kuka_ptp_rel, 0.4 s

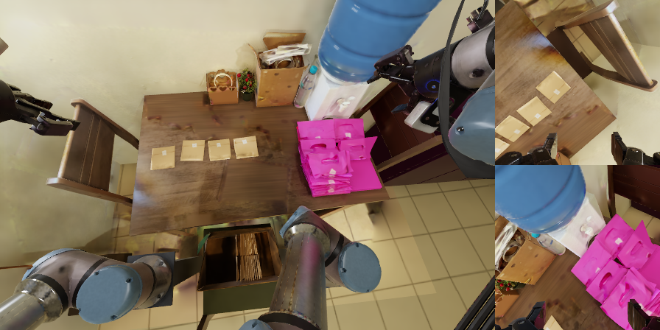R joints 46 -128 110 -96 -71 192, 371 -365 443, 49 -2 -87, -69 -63 -37, 88. L joints 72 -127 112 -102 -82 24, 368 366 426, 46 -1 -89, 57 77 29, 62. Camera 71 -7 769, 40 -7 -91, -9 -100 3

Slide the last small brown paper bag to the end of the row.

END
